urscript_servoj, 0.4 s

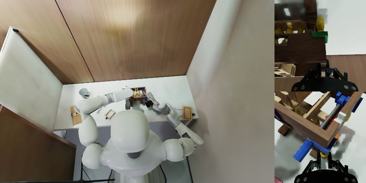R joints 18 46 -32 -107 44 46 2, 498 -140 50, 63 44 -64, 59 -81 2, 15. L joints -106 13 119 -81 18 -15 -58, 561 37 140, 51 1 -86, 1 100 2, 9. Camera -136 -29 1298, 52 -2 -85, -7 -100 -3
servoj([0.3169, 0.7955, -0.5666, -1.8758, 0.7658, 0.8048, 0.0422]) # right
rq_move(201) # right
servoj([-1.8556, 0.2308, 2.0714, -1.4174, 0.3193, -0.2577, -1.0144]) # left
rq_move(224) # left

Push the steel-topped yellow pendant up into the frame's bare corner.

servoj([0.3328, 0.7687, -0.5696, -1.8575, 0.7687, 0.8196, 0.0345]) # right
rq_move(255) # right
rq_move(255) # left
